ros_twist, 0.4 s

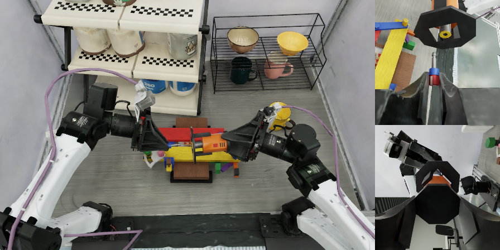R 166 -82 295, 42 91 -1, -1 -1 -100, 58. L 164 84 293, -3 -96 -29, -89 -11 43, 13. Camera -193 21 953, 53 0 -85, -2 -100 -1

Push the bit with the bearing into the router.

right_twist: {linear: {x: 0.000, y: 0.000, z: 0.000}, angular: {x: 0.00, y: 0.00, z: 0.00}}
right_gripper: {position: 0.018}
left_twist: {linear: {x: 0.004, y: -0.029, z: 0.002}, angular: {x: -0.01, y: 0.01, z: -0.01}}
left_gripper: {position: 0.000}
